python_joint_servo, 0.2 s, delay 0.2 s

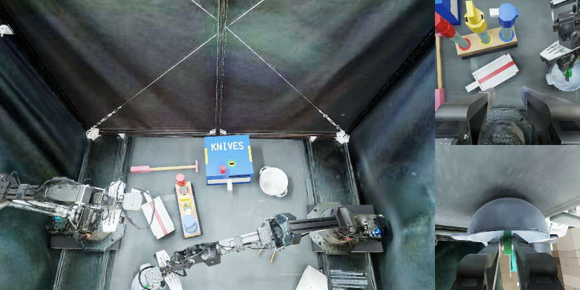R joints 12 55 -39 31 26 -38, -213 231 59, -39 68 -62, -87 -49 1, 10. L joints -5 -47 35 2 78 -6, -7 281 268, -1 -41 -91, -100 -1 1, 35. Camera -223 13 1228, 44 -1 -90, 1 -100 2
right.servo_j([0.217, 0.962, -0.684, 0.548, 0.448, -0.668])
right.gripper.move(0.010)
left.servo_j([-0.085, -0.826, 0.615, 0.035, 1.363, -0.106])
left.gripper.move(0.035)

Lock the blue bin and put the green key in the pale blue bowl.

right.servo_j([0.218, 0.976, -0.684, 0.550, 0.448, -0.673])
right.gripper.move(0.000)
left.gripper.move(0.036)
